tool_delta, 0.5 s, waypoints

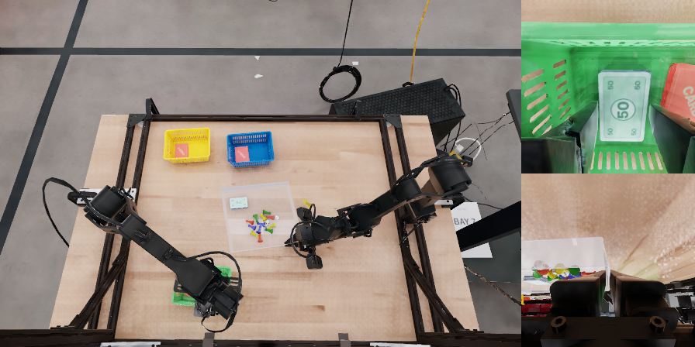R 79 1003 218, -77 63 -12, 13 -2 -99, 2. L -146 1011 94, 0 100 0, -99 0 11, 33. Camera 1036, -1 91 41, 100 1 0

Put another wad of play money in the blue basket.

R500500500500500500498 L500500502500500500515
